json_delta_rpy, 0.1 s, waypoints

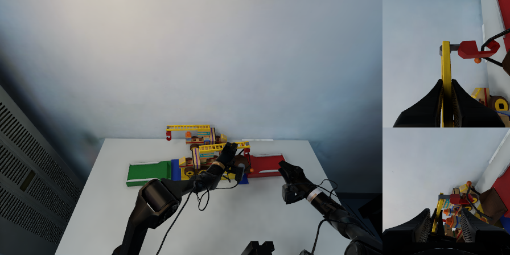R 309 -263 216, 89 43 -14, -3 -26 -97, 40. L 427 -97 195, 81 -58 -8, -11 -2 -99, 10. Camera -112 80 872, 70 2 -72, 1 -100 -1

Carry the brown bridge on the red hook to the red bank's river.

{"right": {"position": {"x": 0.1, "y": 0.6, "z": 0.2}, "rotation": {"roll": 0.1, "pitch": 0.1, "yaw": 0.5}}, "left": {"position": {"x": 1.0, "y": -2.0, "z": -5.7}, "rotation": {"roll": 0.6, "pitch": 0.2, "yaw": 0.3}, "grip": 0.09}}
